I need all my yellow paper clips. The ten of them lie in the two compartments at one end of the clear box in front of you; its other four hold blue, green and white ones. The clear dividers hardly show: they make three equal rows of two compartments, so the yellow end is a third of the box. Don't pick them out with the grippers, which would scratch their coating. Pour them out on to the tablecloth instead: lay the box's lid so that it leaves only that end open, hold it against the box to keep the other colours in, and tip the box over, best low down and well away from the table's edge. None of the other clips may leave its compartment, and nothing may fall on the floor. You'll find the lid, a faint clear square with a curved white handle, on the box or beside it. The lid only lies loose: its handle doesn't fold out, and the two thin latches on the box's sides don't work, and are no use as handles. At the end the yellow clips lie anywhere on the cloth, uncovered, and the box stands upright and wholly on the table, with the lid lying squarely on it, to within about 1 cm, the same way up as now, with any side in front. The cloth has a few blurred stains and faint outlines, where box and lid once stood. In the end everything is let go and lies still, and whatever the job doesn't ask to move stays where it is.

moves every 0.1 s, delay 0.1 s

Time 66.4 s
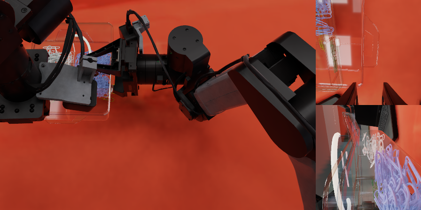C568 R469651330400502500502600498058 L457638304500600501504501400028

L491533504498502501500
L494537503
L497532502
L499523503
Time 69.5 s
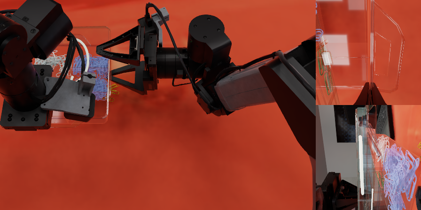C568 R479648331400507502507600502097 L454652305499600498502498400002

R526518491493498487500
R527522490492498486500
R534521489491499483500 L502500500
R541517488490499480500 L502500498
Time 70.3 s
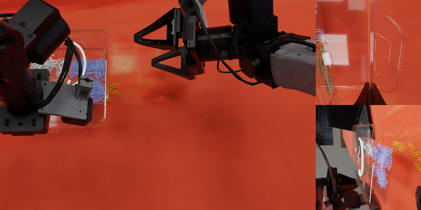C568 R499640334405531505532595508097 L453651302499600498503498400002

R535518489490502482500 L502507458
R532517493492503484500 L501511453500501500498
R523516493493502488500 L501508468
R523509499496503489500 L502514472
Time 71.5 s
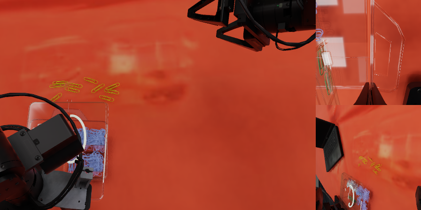C568 R524631343422558526562577514097 L452666273496600497500497400002

R514512493494503493500 L508524501502499497498
R510513493493502496500 L505523500
R506512493493501497500 L504516500501501499526
R504511494493501498500 L501513498500501500526
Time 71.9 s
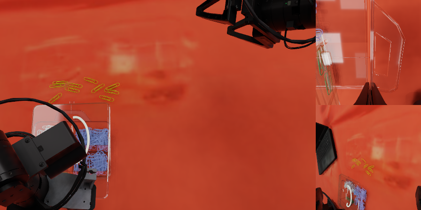C568 R527631344426561528566573514097 L454671274499600500502500400005

R504510494493501499500 L498510496499502501519
R503510494493501499500 L495509494498502502500
R503510495493501499500 L494496493497502503500
R502508496495501500500 L494484493497502503500
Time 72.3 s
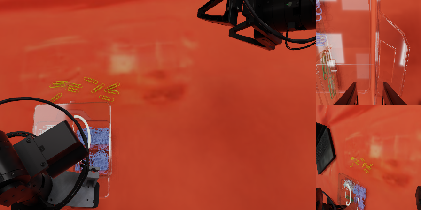C568 R528632343427563527567573512097 L456672275501600501502501400027

R501506498496500500500 L496469495498502503495
R500506500 L500457498499501502495
R499505500 L499462498498501502500
R499504501 L502470504497501504490
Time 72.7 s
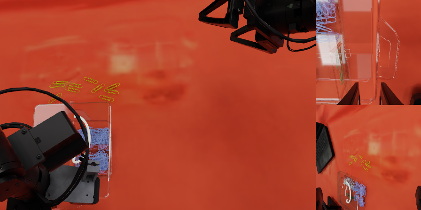C568 R529633342428564526568573510097 L458663276503600502502502400023

R499502501 L505477511496501505490
L509481514496502505494
L512484518497502504493
L511486516497503503493
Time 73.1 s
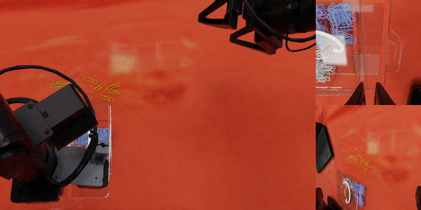C568 R529634342428564525568573509097 L462654281502600502503502400011

L511488515497503503500
L509490513498502503500
L507492509497502503500
L504494506497502503500
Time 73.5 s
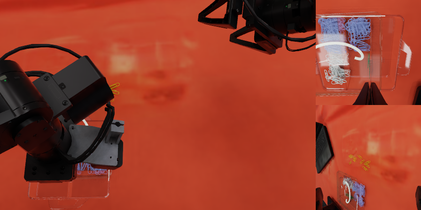C568 R528634342428564525568573509097 L467650287502600502502502400003

L502496505497502503496
L501497504497502503500
L501497504497502503500
L502497504498502502500
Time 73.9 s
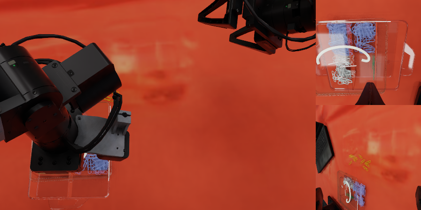C568 R528634342427564525568573509097 L469648289501600501502501400000

L502497504498502502500
L501499503498501502500
L500500501498501503500
L499501500497501503500
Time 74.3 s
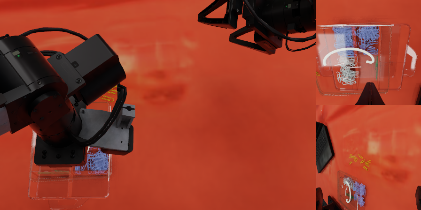C568 R528634342427564525568573509097 L470646291501600501502501400000

L498502499497501503500
L498502498498501502500
L497502498498501502500
L497502498498501502500
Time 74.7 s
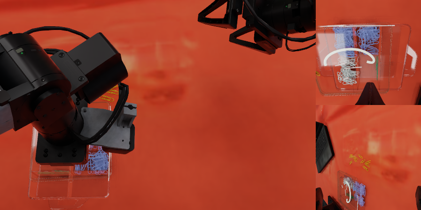C568 R528634342427564525568573509097 L470646291501600501502501400000

L497502498
L498501499
hold
hold
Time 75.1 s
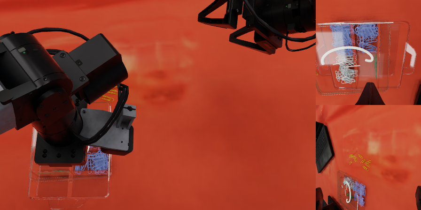C568 R528634342427564525568573509097 L469647291499600499501499400000

hold
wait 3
L500502507
L498503514
L495505527
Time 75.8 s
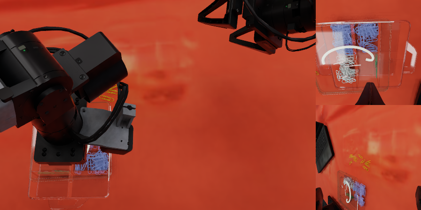C568 R528634342427564525568573509097 L469647292498600499501499400000

L494506536
L495506539
L496507541501502498500
L497507542502503498500
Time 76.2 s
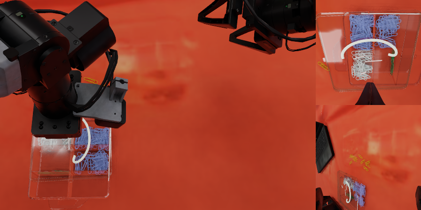C568 R528634342427564525568573509097 L466649303497600497504497400000

L496507544502503498500
L499505533502503498500
L498507532502503498500
L497508534501503499500
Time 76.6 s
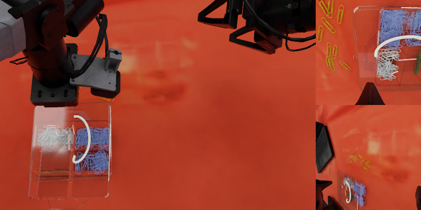C568 R528634342427564525568573509097 L463651315498600498504498400000

L497509536
L497522530
L499532521
L501539507
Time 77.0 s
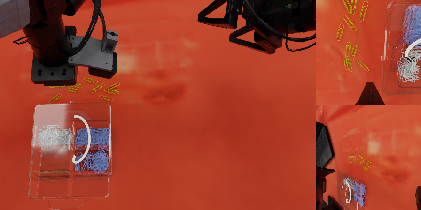C568 R528634342427564525568573509097 L461655325499600498504498400000

L502544497
L502535492
L504524495
L505513499503500498500
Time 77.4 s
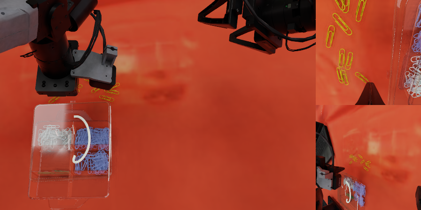C568 R528634342427564525568573509097 L460666325498600496503496400000

L504508500
L503505498
L503504497
L502504496500500499540
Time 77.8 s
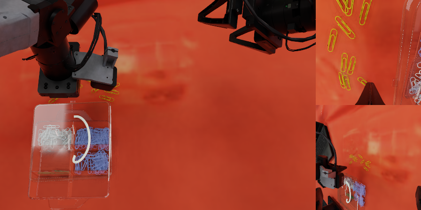C568 R528634342427564525568573509097 L461667326499600499503499400000

L502504496500500500540
L502502496500500500540
L503500497500500499540
L502499498500500499540
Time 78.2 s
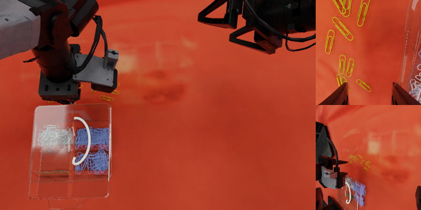C568 R528634342427564525568573509097 L461668325499600499503499400055

L500499498500499500533
L501498499500499499517
L501498499500500499507
L500498500
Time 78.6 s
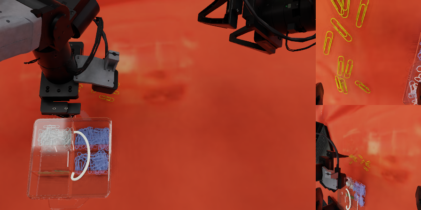C568 R528634342427564525568573509097 L461669325499600498503498400097

L500498500
L500498500
L500498500
hold
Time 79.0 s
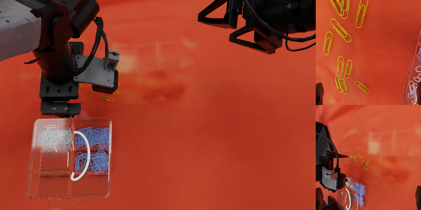C568 R528634342427564525568573509097 L461669325499600498503498400097

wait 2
L499490502
L500480504
L501466502
L503456500
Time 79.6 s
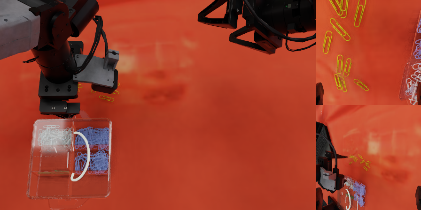C568 R528634342427564525568573509097 L461666325499600498503498400097

L505454483500499500500
L506457467
L508460454498498502500
L509461451498497502500
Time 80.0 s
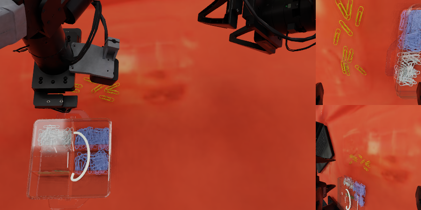C568 R528634342427564525568573509097 L464653321501600501502501400097

L504471461497495502500
L500480471497494503500
L498490485497495503500
L499495494499496502500
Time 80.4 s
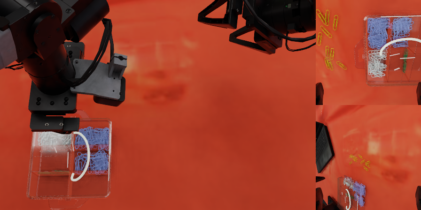C568 R528634342427564525568573509097 L466643308501600499502499400097

L500496500500497501500
L501496502
L501496502
L501496502
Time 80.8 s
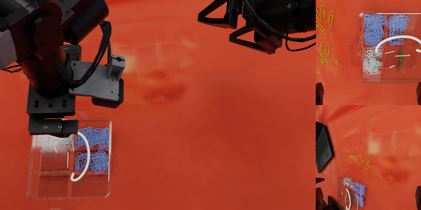C568 R528634342427564525568573509097 L466643307499600498504498400097

L502497503
L501498502
hold
hold
